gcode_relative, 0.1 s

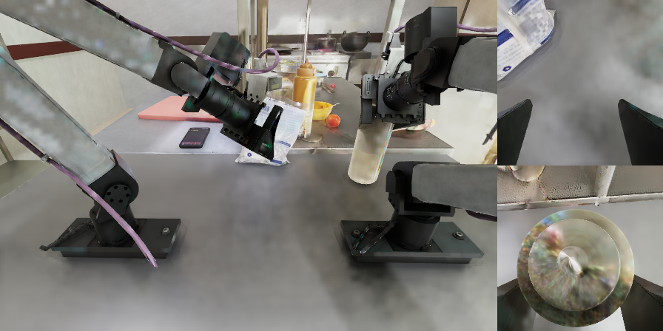R 228 -273 137, 86 -5 -52, -7 -100 -1, 70. L 188 3 96, 48 -62 -62, -79 -62 0, 86. Camera -318 4 339, 86 4 -50, 3 -100 -2

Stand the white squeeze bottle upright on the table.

T1 G91 G1 X0.0 Y0.0 Z0.0 A0.0 B0.0 C0.0 S29.2
T2 G91 G1 X0.0 Y0.0 Z0.0 A0.0 B0.0 C0.0 S87.0
